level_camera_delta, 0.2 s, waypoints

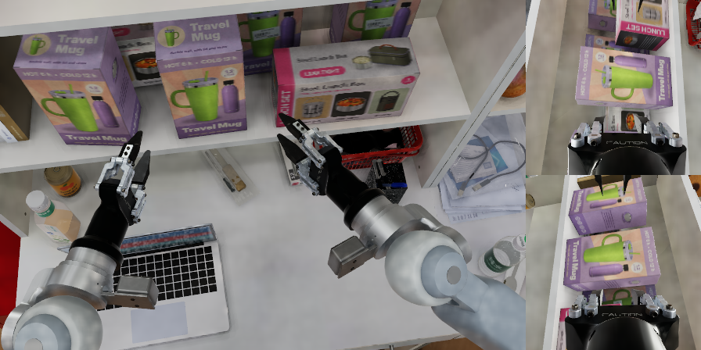R 32 688 415, -59 14 79, 3 -98 19, 47. L -181 682 380, 20 15 97, 7 98 -17, 46. Camera 1172, 0 90 44, 100 0 0

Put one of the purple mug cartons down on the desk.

R482464502502499499499 L510465505501501501499
